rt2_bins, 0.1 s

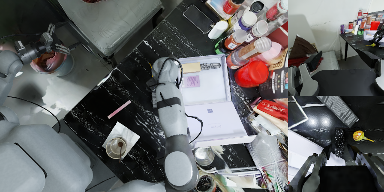R 575 -64 18, 17 0 -99, 3 100 0, 53. L 417 349 150, 94 -22 -28, -23 -97 -1, 100. Camera 355 -130 1197, 7 7 -100, 70 -71 0

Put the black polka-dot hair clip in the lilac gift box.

0 128 128 128 128 128 128 127 128 128 128 128 128 128 0
